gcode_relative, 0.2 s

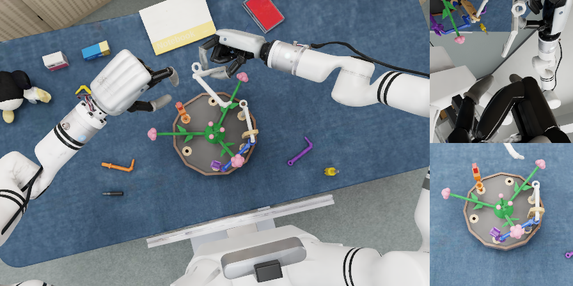R 455 0 300, -47 87 -16, 88 47 -3, 10, tips -19 104 110, -36 115 135, -30 83 79, -44 83 63, -60 81 54. L 402 84 402, -37 -79 -48, 57 -61 55, 23, tips 17 98 119, 42 120 139, 32 81 77, 43 81 61, 56 86 48. Camera 225 42 1008, 10 -2 -99, -24 -97 0

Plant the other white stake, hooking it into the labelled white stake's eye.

T1 G91 G1 X-11.5 Y9.7 Z10.4 A0.3 B1.5 C2.4 S0.0
T2 G91 G1 X0.0 Y0.0 Z0.0 A0.0 B0.0 C0.0 S22.5
